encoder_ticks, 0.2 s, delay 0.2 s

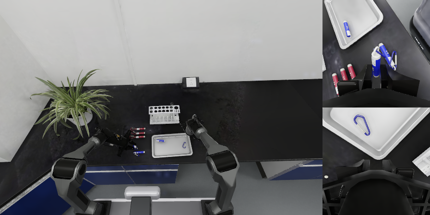R joints 15 111 -77 -7 48 65, 414 -215 74, 29 -4 -96, 70 69 18, 24. L joints -6 105 -60 -45 50 -36, 336 145 69, 11 -55 -83, -84 39 -37, 12. Camera -56 -58 921, 63 2 -77, 0 -100 -3
2215,3309,1169,1965,2588,2785,24,1983,3243,1363,1537,2618,1638,12

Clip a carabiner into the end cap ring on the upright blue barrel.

2139,3314,1197,1917,2547,2699,23,1987,3244,1359,1557,2571,1776,0
